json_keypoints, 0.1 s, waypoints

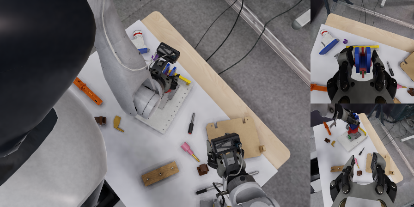R 362 -211 235, 34 78 -53, 92 -40 0, 50. L 425 64 135, 68 22 -70, 31 -95 1, 50. Camera 142 -192 1115, 17 20 -96, 76 -65 0
{"right": {"points": [320.9, -304.6, 297.9, 329.9, -197.1, 234.9, 393.7, -225.1, 234.7]}, "left": {"points": [343.5, 37.3, 219.3, 435.7, 30.1, 135.1, 413.6, 96.9, 134.7]}}

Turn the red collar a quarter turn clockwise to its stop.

{"right": {"points": [389.4, -268.7, 283.3, 385.8, -162.9, 220.6, 438.9, -174.0, 222.3]}, "left": {"points": [325.3, 36.8, 256.5, 418.0, 29.6, 172.7, 395.5, 97.3, 172.4]}}
